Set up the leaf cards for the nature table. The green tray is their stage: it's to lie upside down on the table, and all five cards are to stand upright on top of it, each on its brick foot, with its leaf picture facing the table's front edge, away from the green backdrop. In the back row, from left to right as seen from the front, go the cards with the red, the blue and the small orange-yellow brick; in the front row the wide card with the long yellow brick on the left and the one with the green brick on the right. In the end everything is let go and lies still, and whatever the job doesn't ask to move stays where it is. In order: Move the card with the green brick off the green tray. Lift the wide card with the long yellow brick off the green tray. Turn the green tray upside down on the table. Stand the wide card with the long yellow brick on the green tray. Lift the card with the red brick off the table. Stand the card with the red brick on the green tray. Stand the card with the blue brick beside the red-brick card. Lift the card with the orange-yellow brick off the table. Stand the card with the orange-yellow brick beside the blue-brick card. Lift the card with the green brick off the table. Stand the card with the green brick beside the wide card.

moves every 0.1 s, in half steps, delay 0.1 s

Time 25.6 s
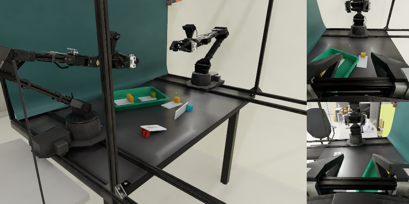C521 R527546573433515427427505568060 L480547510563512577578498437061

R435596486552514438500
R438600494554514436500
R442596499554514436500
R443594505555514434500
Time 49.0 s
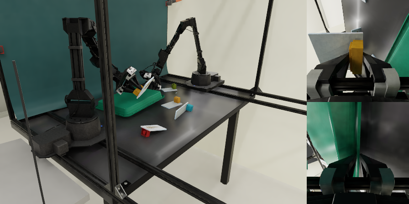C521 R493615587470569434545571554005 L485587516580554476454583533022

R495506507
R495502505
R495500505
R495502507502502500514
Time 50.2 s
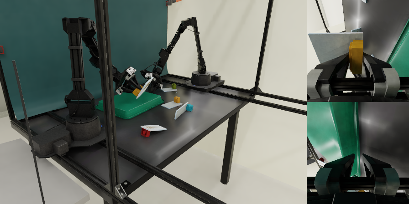C521 R496613592470570435547570554014 L485587515581554476454583532022

R520430488514472514500
R516426456527452526500
R507424430536434537500
R503428412541424540507
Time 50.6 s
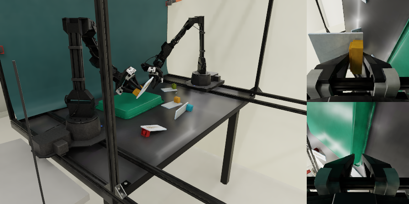C521 R499603587478576439524565572014 L485587515581554476454583532022

R498430407543420542507
R497436401545418540508
R497438397546420538500
R503438394548422538506
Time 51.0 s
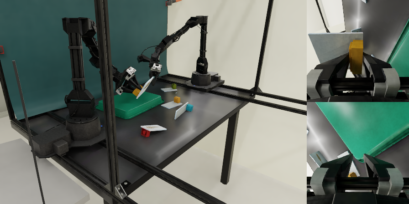C521 R499593570488587452472543586024 L485587515581554476454583532022

R508440390550422539500
R513430385549424545505
R517422379548428548500
R514418373547434554506
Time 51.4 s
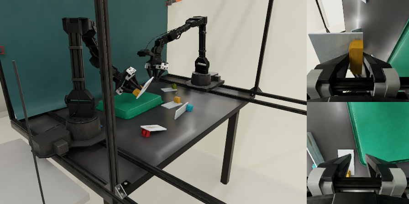C521 R502583550484595474428507569030 L485587515581554476454583532022

R508416370547438558500
R500426371545450562505
R496436372544458564500
R495450401532472552500
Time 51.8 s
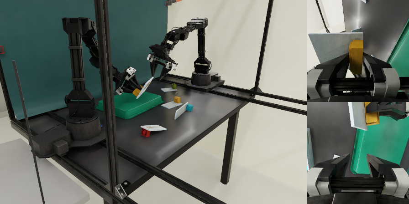C521 R504572527458591493414463535036 L485587515581554476454583532022

R493460427521482539500
R489468462509492523500
R486476486502498512500
R490478497497502508500
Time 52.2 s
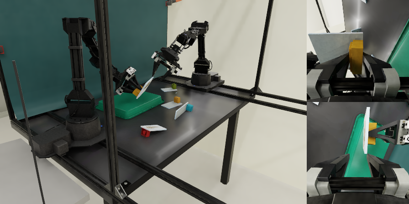C521 R504570518446584498418447523036 L485587515581554475454583532022

R492480499495502505500
R492480499495502505500
R492480499496502503500
R494482499
